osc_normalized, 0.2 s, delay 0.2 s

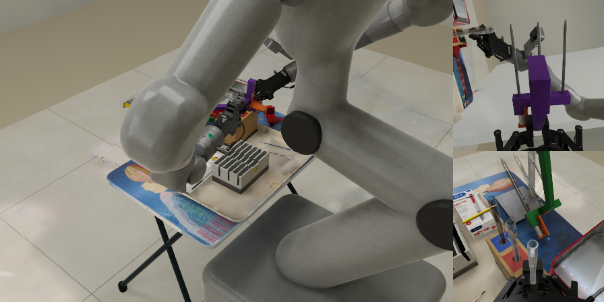R 330 -163 125, 44 79 -42, 87 -49 1, 7. L 179 61 257, 21 -98 0, -11 -3 99, 10. Camera -432 811 860, 53 -60 -61, -75 -66 0

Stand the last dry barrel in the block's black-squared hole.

[0.002, 0.000, 0.004, -0.006, -0.009, 0.011, 0.33, 0.000, 0.000, 0.000, 0.000, 0.000, 0.000, 1.00]
